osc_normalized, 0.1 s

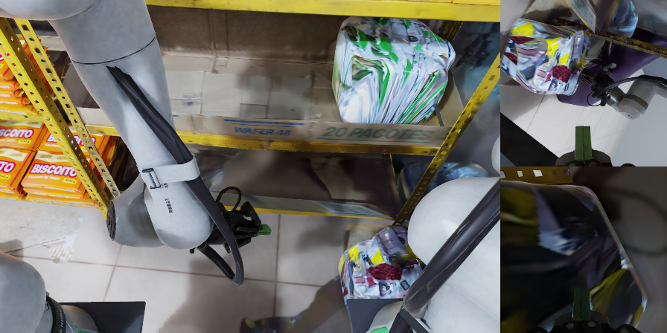R 270 -583 132, 24 57 -79, -38 -69 -61, 1. L 253 -63 465, 21 -80 -56, 44 -43 79, 0. Camera -113 -15 1230, 58 -2 -82, -2 -100 1

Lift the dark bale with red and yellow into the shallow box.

[0.010, 0.045, -0.024, -0.012, -0.032, 0.016, 0.99, -0.012, 0.043, -0.060, 0.035, 0.002, -0.004, 0.99]
